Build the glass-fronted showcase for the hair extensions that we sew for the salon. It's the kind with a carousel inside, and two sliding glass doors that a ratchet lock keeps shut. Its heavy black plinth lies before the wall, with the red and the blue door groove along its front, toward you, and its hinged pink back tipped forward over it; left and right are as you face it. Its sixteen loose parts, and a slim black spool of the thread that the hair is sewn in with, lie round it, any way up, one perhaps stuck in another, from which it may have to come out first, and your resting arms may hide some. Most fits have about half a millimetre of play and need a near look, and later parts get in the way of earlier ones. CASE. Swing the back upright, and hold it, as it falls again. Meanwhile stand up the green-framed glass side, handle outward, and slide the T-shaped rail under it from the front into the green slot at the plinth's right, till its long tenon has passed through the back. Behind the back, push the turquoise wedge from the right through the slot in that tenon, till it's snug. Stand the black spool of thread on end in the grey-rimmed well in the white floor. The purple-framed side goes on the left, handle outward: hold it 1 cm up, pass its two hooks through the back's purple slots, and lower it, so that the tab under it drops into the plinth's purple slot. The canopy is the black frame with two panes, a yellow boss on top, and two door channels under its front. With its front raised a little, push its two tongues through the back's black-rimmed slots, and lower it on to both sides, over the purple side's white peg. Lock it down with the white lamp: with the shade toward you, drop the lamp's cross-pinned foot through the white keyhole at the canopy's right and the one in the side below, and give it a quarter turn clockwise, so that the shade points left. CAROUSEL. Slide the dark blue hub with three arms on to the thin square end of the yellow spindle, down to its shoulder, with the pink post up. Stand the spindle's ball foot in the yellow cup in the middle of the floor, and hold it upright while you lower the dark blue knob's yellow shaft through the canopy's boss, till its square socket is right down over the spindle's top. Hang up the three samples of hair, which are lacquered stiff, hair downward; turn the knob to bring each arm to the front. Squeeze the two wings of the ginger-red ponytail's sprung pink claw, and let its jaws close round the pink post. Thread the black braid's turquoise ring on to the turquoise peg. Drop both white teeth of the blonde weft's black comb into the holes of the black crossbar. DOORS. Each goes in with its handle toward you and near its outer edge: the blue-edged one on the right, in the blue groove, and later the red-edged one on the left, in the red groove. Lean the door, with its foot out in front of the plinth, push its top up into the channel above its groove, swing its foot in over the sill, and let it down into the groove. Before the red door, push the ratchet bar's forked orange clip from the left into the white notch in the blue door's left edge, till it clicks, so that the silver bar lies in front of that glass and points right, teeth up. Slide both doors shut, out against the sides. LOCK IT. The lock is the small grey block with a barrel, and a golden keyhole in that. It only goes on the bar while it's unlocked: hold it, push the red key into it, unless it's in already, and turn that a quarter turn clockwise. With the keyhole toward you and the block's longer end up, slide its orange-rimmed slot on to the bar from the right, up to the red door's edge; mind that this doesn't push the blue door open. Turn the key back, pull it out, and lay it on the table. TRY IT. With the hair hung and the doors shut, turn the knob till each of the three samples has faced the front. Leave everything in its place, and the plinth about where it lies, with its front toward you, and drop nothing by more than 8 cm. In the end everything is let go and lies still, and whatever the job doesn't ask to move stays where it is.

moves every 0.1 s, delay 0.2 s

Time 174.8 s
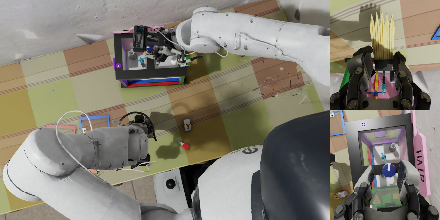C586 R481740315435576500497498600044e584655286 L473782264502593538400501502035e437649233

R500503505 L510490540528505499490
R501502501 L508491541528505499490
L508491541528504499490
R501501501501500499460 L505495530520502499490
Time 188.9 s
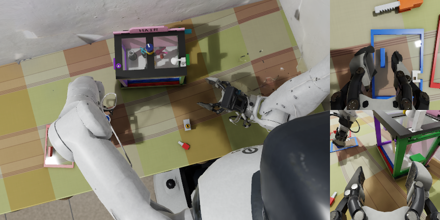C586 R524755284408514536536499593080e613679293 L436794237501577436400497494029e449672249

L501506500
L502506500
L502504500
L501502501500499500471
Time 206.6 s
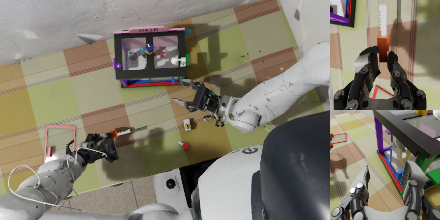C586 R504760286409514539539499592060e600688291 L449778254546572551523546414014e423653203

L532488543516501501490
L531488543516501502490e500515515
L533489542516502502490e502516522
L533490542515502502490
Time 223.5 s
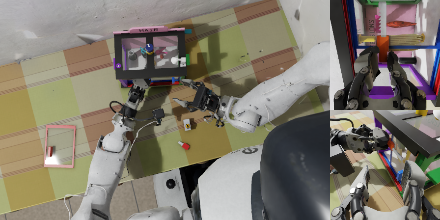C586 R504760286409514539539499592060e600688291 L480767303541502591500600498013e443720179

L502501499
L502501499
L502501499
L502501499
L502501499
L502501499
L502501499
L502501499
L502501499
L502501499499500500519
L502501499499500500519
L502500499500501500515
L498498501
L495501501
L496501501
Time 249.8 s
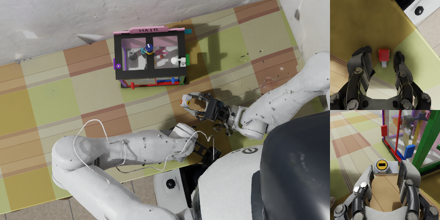C586 R513772278407510536536499593045e605701288 L517799236513598488448497415037e438696230

L501502499500501500463
L501500500500501500463
L501500499500500500477
L501500500500500500482
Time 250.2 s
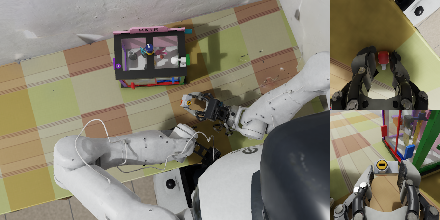C586 R513772278407510536536499593045e605701288 L517800235513598488448497415018e438697230

L500500499500500500482
L500500499500500500482
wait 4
L497487502
L494474504
L494471509501496495490
L495474511501493490490
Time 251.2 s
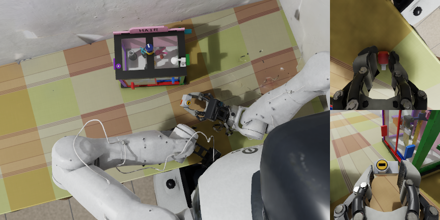C586 R513772278407510536536499593045e605701288 L516795235513598487448496415018e436694228

L495480511501489486490
L497483512501486483490
R498504491501492499490 L497486512500484481490
R495508483501484499490 L497487512500484480490
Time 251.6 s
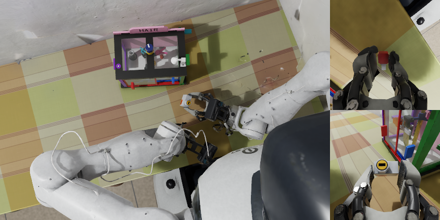C586 R513772278407510536536499593045e604700288 L516786239535593492461506408018e428687217

R495510482501482498490 L495488512499483480490
R495510483501482498490 L494488512499483480490
R495510482501481499490 L494488513500483480490
R495511483502481499490 L495489512500483480490
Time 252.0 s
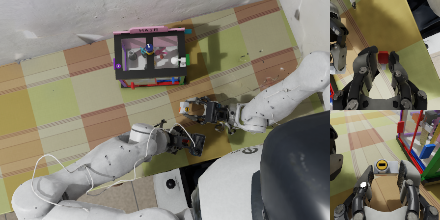C586 R511776269401512512512500599045e600698288 L517779245563577502487513402018e423683203

R495511483502482498490 L495489511499484480490
R494510483501482498490 L495489511499484479490
R494510482501481499490 L495490511499483479490
R495511482501481499490 L495491510499483480490
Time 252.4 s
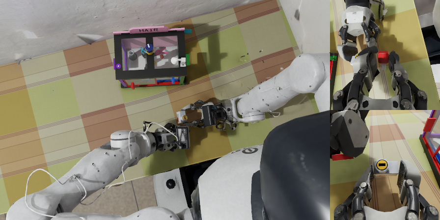C586 R509780261402514484484499599045e592697287 L517772251582554520515512402018e422682196

R495511481501482499490 L495491509499484481490
R495511481501482499490 L497492508499485481490
R496507489501489499490 L503500506499490486490
R498503497 L507508503499495492490
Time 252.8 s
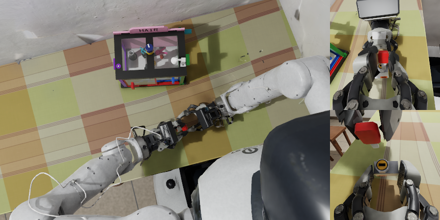C586 R507784253411516457456499590045e585699284 L516766257587526541543501410018e422686195

L504512501500498496490
L500514499
L499509499e502507498
L500503500e501504496
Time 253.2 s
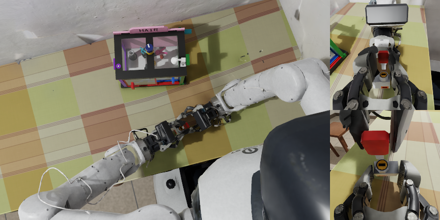C586 R506785253412516456455498589045e583699283 L517769257587522544545499411018e424690196

hold
hold
hold
hold
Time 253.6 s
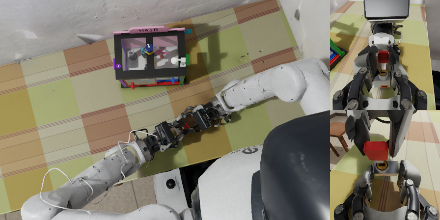C586 R507785253412516456455498589045e583699283 L517770257587522544545499411018e424692196

L498502500501500498490
L497504500502500496490
L499505499502500496490
L499505499502500495490
L500503499501500497490
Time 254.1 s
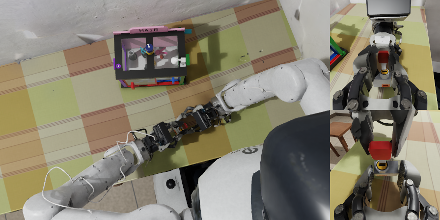C586 R507785253412516456455498589045e583699283 L516771257588517545546499411018e425693197

L501503500
hold
hold
hold
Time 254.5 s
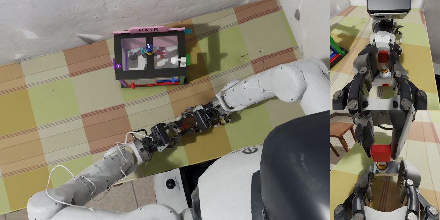C586 R507785253412516456455498589045e583699283 L516772257588515545545498411018e426695198

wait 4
L500500500
L499500499
L499500499501500501490
L499501498
L500501498
L499501499
L499501499
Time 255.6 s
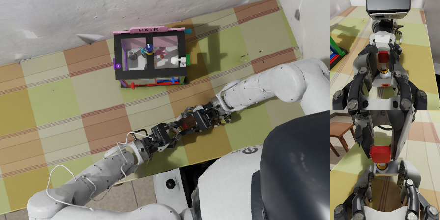C586 R507785253412516456455498589045e583699283 L516772257588515545546499411018e426695198

hold
L500502499
L499504499
L499503499
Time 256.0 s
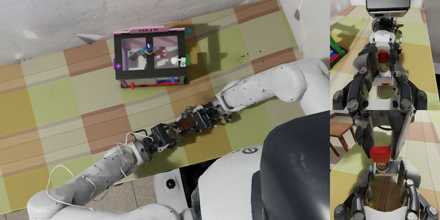C586 R507785253412516456455498589045e583699283 L516773257588515545546499411018e426696198

hold
hold
hold
L500502499
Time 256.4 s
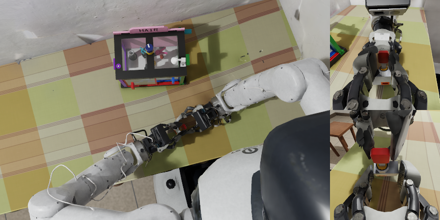C586 R507785253412517456455498589045e583699283 L515773257588515545545499411018e426696198

L499505499
L499504499
L499503499501499500490
L499504499
L500504499
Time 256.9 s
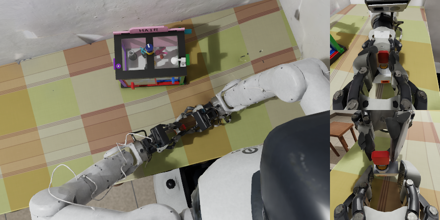C586 R507785253412516456455498589045e583699283 L515775256588515546546500411018e426697198

hold
hold
L500500500500500500515
L500500500500500500515
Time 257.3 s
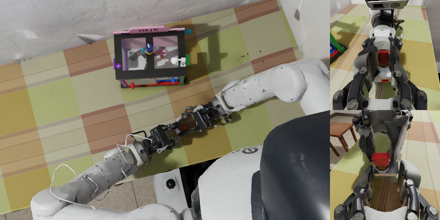C586 R507785253412516456455498589045e583699283 L515776256588515546546500411018e427698198

L501500500500500500512
hold
hold
hold
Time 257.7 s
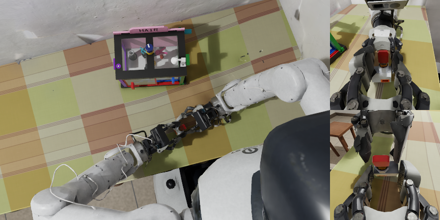C586 R507785253412516456455498589045e583699283 L515776256588514546546500411032e426697198

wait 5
L493496496
L487492491499500501500
R504502496503498496490 L489495491497499504500
R509505493506496492490 L497499493496498506500
R511505494507495490490 L502499494495497506500
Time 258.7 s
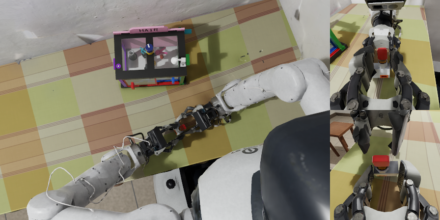C586 R507785252413519455454498589045e583697283 L512775253587518546547499412032e425694195

R511506494507494489490 L502500494494496507500
R511506493508494489490 L503499493494497508500
R511505494508495490490e498479504 L503499493494497507500
R511505494508495490490e501481504 L503499494495497507505
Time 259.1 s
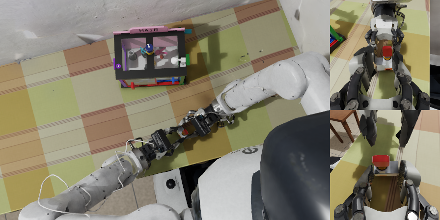C586 R511788248421537451447498585045e580690285 L513776250582532548551498414032e423689191

R509503495507495491490 L502500494495497507505
R505501497504497494490 L502498497497498504500
R501503500 L502499496497498504500
R500507501e509508503 L501501495495497507500
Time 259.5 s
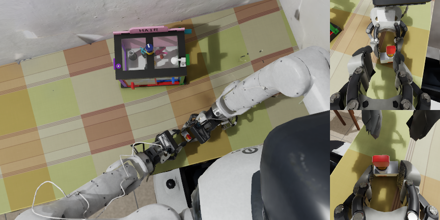C586 R515790245430550450441498581045e579684286 L514777248577542548554497416036e422685188

R501506501e512509504 L501499496496498504500
R500502502 L502498497497498503500
R500501502 L501501496496498505500
L502499496497498505500
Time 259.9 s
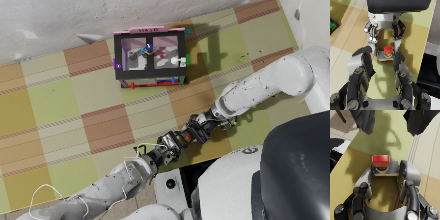C586 R515792245430551450441498581045e580685286 L514778246571551548557496418036e422683187

L501499497497498505500
L502500496496498505500
Re508503503 L502500496497498505500
R500501501501500500514e508503503 L501499498
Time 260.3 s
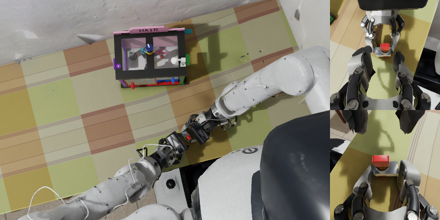C586 R515792245430551450441498581045e581685286 L514779244565560547560497420036e422683186

R500500501500500500514
R500500500500500500511
hold
hold
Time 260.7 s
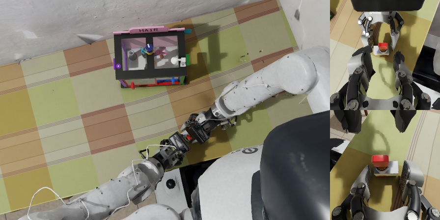C586 R515792245430551450441498581057e582686287 L515778244564561546561497421036e422682186

hold
hold
hold
hold
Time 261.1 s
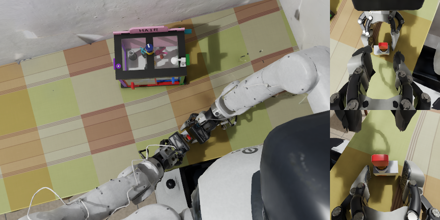C586 R515792245430551450441497581057e583685287 L515778244564561547561497421036e422682186

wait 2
R510493508
R519486516
R517484526500504502495
R511484529499508504495
R504486533498514507484 L503503502496500505500
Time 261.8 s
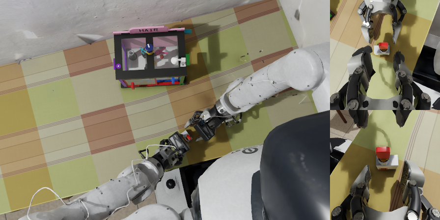C586 R520787250428549451443497582056e588682289 L515778244564561547561497421036e422682186

R499486538497518509487 L505506504491500509500
R497487537496519510481 L510502508492500509500
R495487536496519510487 L509502509492500510500
R495487536496519510486 L510503507493500509500
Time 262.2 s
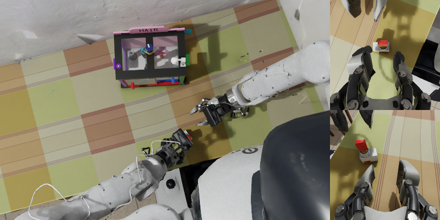C586 R520781265413538468464495593036e598683292 L515782244555573540562497421036e422685190

R495486537496520510492 L511503508495500507500
R496487537496520510500 L510507506496500504500
R496487537496519510500e513513498 L510509508
R498493521498511506500e504507499 L505507505
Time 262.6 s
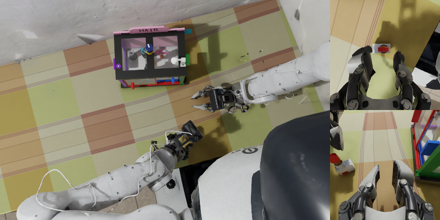C586 R518775280403523493492497600023e606687292 L518784246546582533562496422036e424690197

R499498505 L502503501
L500501499500500500464
L501500499500500500464
L501500500500500500478
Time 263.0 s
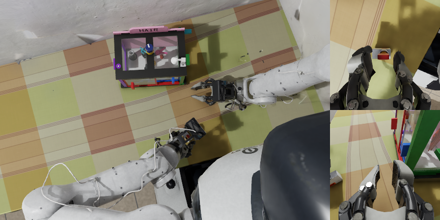C586 R518773285402518502502499600023e609689292 L519786247546582533562497422023e425692200

L501500499500500500481
L501500499500500500481
L501500500500500500481
hold
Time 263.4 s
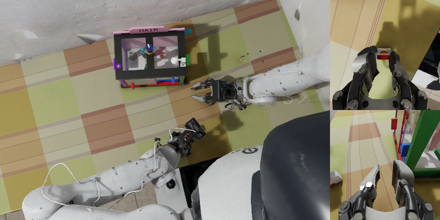C586 R518773285402518502502499600023e608689292 L519786247546583533562497422020e425692200

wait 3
L500501500
L500502500
L500502500500504500490
L499502499499508500490
L497502500499515500490
L496502500500521501490
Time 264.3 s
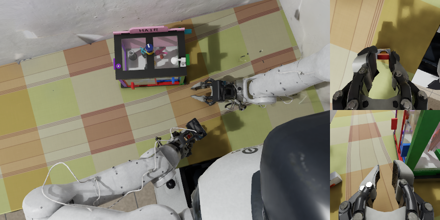C586 R518773285402518502502499600023e608689292 L520786247549582530557496418020e425692201

L495502503501523501490
L495502503501523501490
L495502503501523501490
L496502504501523501490
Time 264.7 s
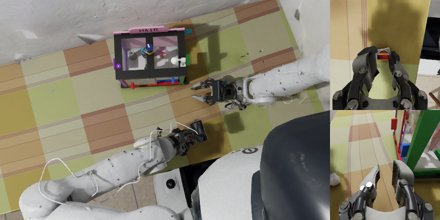C586 R518773285402518502502499600023e608689292 L521786245556582512526496403020e424689204

L496502504501523501490
L496502504500522501490
L496502504500522502490e507504518
L496502504501523502490e508504520
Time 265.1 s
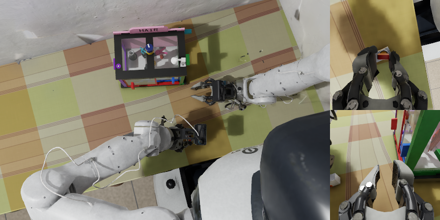C586 R518773285402518502502499600023e608689292 L521786244557582491491496401020e426689212

L497502504501523500490
L497502503501523501490
L497502503501523501490
L497502503501523501490e516490536
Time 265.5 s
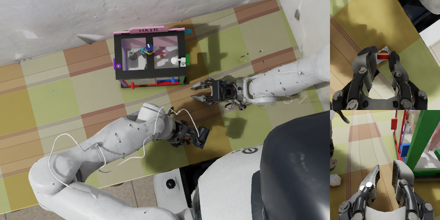C586 R518773285402518502502499600023e608689292 L520786243549582471452497412020e431689224

L497502503500523501490e519485539
L496502503500524502490
L496502503501523502490
L496502502501523502490
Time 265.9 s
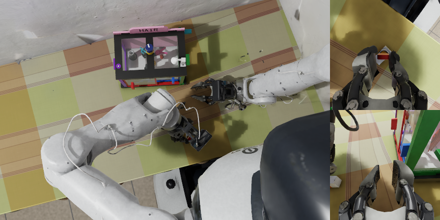C586 R518773285402518502502499600023e608689292 L520786243538582457428497431020e438686235

L496502502500518502490e526478533
L496502503501513501490e524477528
L494502503501507502490
L495502502
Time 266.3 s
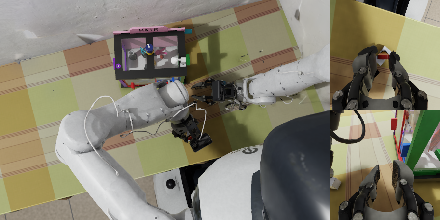C586 R518773285402518502502499600023e608689292 L519786243526582449412498453020e446681246

L496502502
L496502502
L496502502
L496502502
L497502502
L497502502
L496502502
L496502502
L497502502
L497502502
L497502502
L497500502
L497498502
L498498501501492500490e495490498
L499499500500484500490e488491492
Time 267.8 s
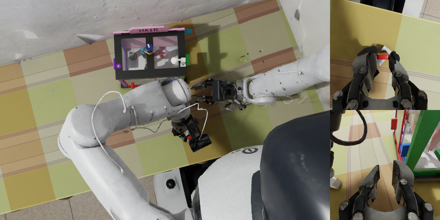C586 R518773285402518502502499600023e608689292 L518786243523583449411497454020e448678248

R501507489500493499500 L497499500500482501490
R501513477500486498500 L499499499500481500490
R501517472501483497500 L501498498500481499490
R500518471501483498500 L502498499500481499490e487495487
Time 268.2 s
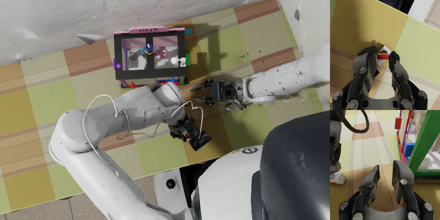C586 R518776281402519492492499600023e606690291 L518786244535583457426496433020e443676244

R500518472501484498500 L502498499499481499490e489493488
R501518471500484497500 L499499499500482500490
R501510483500490498500 L499499499500489499490
R501509486500492499500 L501499497499491499490
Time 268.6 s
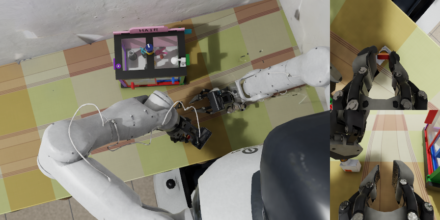C586 R518782269408522469468498595023e599693290 L519786245546583469448497415020e437676237

R501511482500490498500 L502499499500488499490
R500511481500490498500 L501499499500488499490
R500506489500494499500 L501498499499493499490
R501506491500495499500 L501498499499495500490
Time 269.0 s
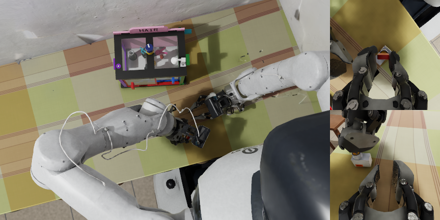C586 R518786263413524457455498589023e594696288 L519786245551583476462497408020e433677232

R502506490500495499500 L501499499500494500490
R501506490500495499500 L502499499500494499490
R501505491500496499500 L501499499500495499490
R500504493500496500500 L501499500500496499490
